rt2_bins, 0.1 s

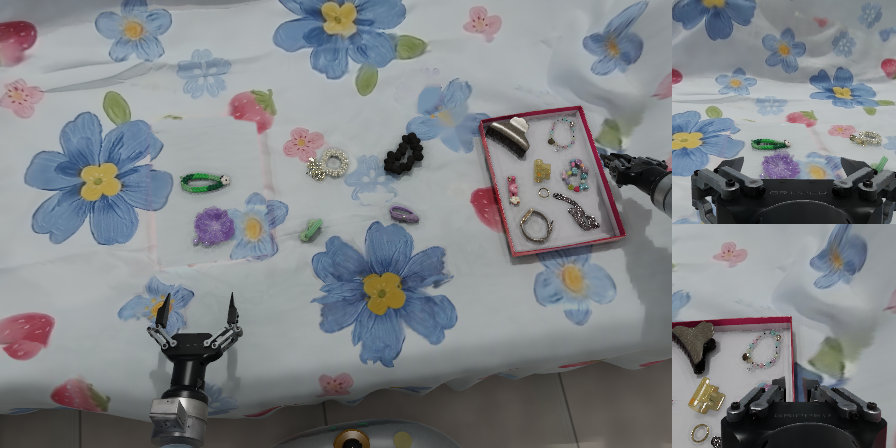R 590 -572 80, 70 5 -71, 0 -100 -7, 19. L 420 212 144, 95 -14 -28, -14 -99 2, 104. Camera 178 20 1110, 32 -5 -95, -15 -99 0

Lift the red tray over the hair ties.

0 128 128 121 128 129 128 207 128 128 128 128 128 128 0
